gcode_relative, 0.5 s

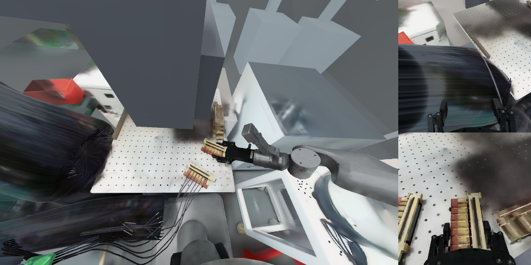R 338 -105 32, 43 74 -51, 87 -50 0, 53. L 257 528 231, 71 -39 -58, -49 -87 -1, 70. Camera 175 37 453, 51 -14 -85, -10 -99 11

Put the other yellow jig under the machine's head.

T1 G91 G1 X9.2 Y14.1 Z21.5 A0.0 B0.2 C2.2 S11.8
